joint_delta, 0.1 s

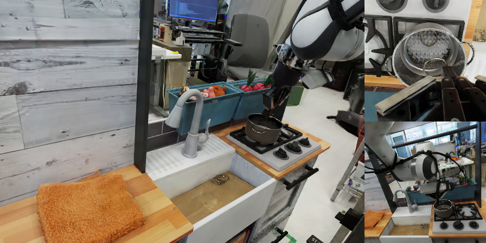R joints -35 60 15 -84 -19 152 -18, 689 -265 244, 18 -1 -98, -9 100 -3, 2. Camera 314 394 519, 69 -57 -44, -58 -80 13

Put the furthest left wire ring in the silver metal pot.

R484577526612511452442498
